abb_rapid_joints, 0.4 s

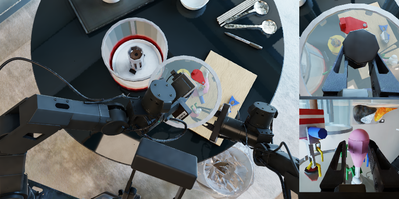R joints 16 102 -56 -21 57 126, 371 -86 140, 9 94 -32, -100 9 -2, 28. L joints -57 102 -79 -13 32 9, 410 -24 246, 70 -41 -59, -51 -86 -1, 26. Camera 239 19 960, 15 6 -99, 34 -94 0
T_ROB_R: MoveAbsJ [16.2,102.5,-56.4,-21.4,56.7,126.2], vmax, fine, tool0;
T_ROB_R: g_MoveTo 27.9;
T_ROB_L: MoveAbsJ [-57.5,102.3,-78.6,-13.2,32.2,9.2], vmax, fine, tool0;
T_ROB_L: g_MoveTo 25.7;

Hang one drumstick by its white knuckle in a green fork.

T_ROB_R: MoveAbsJ [16.9,104.2,-57.3,-22.1,55.8,126.6], vmax, fine, tool0;
T_ROB_R: g_MoveTo 3.0;
T_ROB_L: g_MoveTo 0.0;
